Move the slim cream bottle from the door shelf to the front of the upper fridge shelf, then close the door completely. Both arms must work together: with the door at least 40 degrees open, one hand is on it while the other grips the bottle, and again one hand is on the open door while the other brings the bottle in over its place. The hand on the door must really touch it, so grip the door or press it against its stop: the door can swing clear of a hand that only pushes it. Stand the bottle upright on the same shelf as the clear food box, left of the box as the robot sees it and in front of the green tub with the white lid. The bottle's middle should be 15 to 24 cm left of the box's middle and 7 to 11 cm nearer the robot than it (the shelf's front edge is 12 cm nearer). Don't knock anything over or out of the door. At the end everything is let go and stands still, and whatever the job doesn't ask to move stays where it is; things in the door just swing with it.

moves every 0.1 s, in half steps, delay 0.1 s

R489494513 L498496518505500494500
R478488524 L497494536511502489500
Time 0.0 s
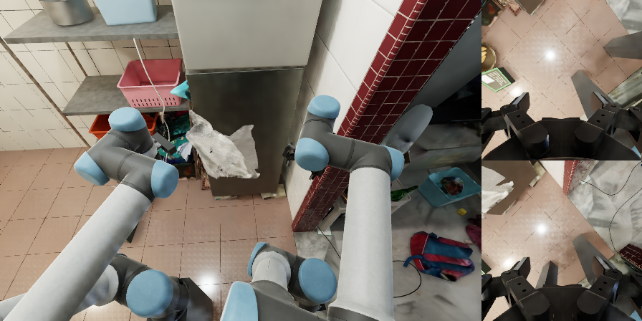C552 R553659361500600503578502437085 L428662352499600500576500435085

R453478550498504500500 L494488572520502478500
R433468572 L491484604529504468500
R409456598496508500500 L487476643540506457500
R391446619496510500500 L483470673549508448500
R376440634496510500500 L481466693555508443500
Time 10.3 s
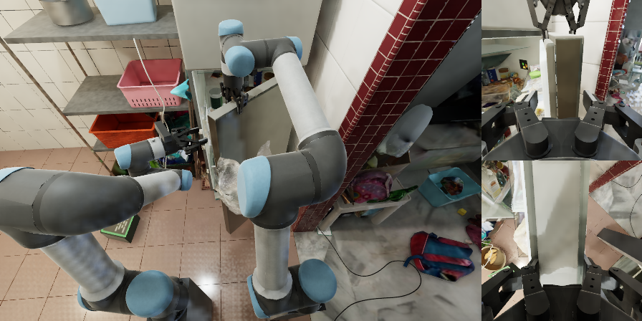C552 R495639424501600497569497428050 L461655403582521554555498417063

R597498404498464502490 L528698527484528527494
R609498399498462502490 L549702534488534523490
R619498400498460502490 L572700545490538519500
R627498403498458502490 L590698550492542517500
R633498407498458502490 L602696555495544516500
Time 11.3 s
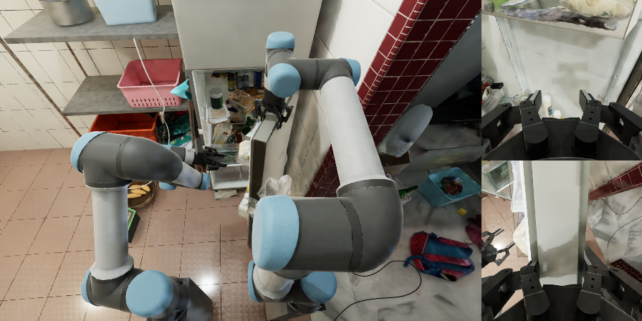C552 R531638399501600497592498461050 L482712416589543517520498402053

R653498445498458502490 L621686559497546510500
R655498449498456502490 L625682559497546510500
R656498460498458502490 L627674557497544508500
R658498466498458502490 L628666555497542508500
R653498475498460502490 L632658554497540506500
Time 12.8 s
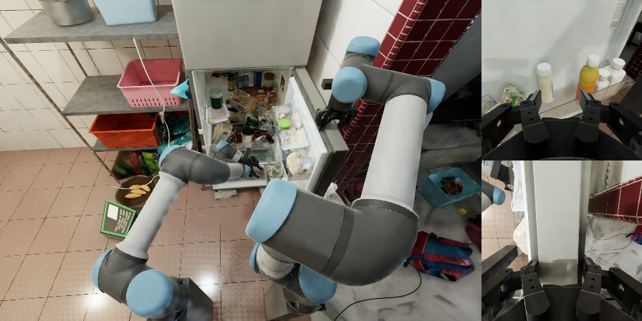C552 R581637391501600497600499507050 L532772438580551469466496406053

R506500499 L506512501
R506500499 L502510500
R506500499 L500508498
R504500498 L500508498
R504500498 L500506498
R504500498 L500506498
R504500498 L500506498
R504500498 L500506498
R504500498 L500506498
R504500498 L500504500
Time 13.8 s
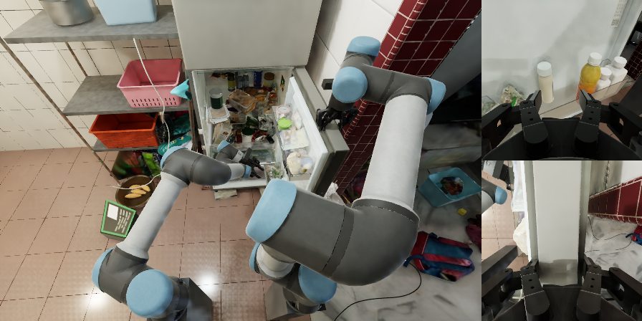C552 R581637391501600497600499507050 L533773438580550468465496406053

R504500498
R504500498
R504500498
R504500498
R504500498 L516506499500496502500
R504500498 L532512497500490502500
R504500498 L567524494500480502500
R504500498 L595534492500472502500
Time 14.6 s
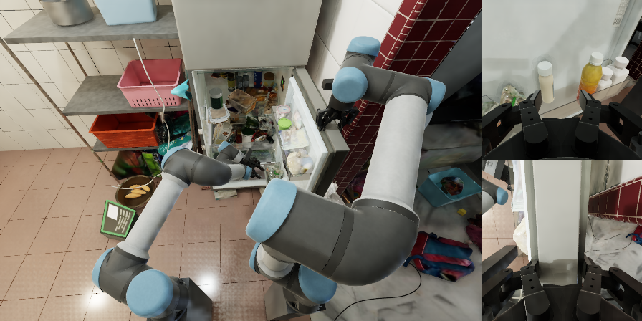C552 R581637391501600497600499507050 L534774438580551469467496406053

R504500498 L621544491500464502500
R504500498 L638550488500458500500
R504500498 L638548488500458500500
R504500498 L629546489500460500500
R504500498 L613542490500470500500
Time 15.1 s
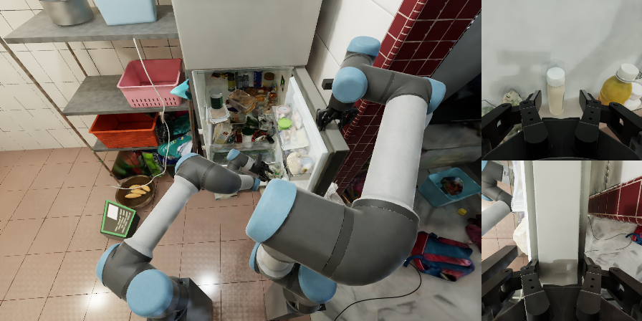C552 R582637391501600497600499507050 L552781437584552484484495401053

R504500498 L597540493500478500500
R504500498 L583538493500486500500
R504500498 L575538495500492500500
R504500498 L563534495
R504500498 L553530497
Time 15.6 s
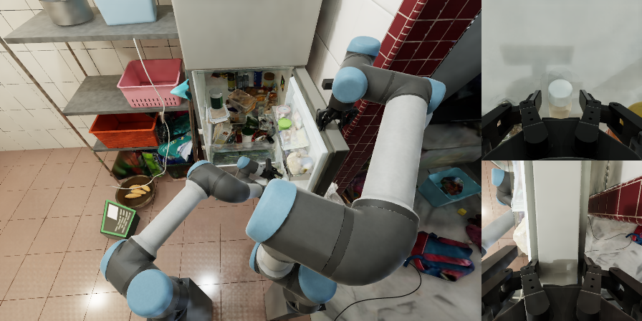C552 R582637391501600497600499507050 L567787436585552493495495400053

R504500498 L536522497
R504500498 L522514500
R504500498 L512508499
R504500498 L506504501
R504500498
